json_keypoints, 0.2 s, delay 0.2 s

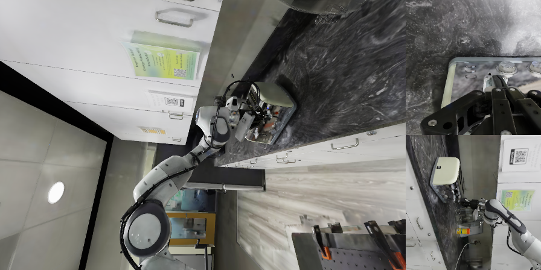R 664 12 137, 15 6 -99, -29 96 1, 0. Camera 199 -518 534, 53 84 -14, 1 -17 -99
{"arm": {"points": [646.3, 4.9, 255.2, 667.0, 2.1, 136.6, 661.2, 21.3, 136.8]}}

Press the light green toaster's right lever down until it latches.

{"arm": {"points": [638.1, 3.1, 211.4, 660.3, -0.5, 93.1, 654.6, 18.7, 93.1]}}
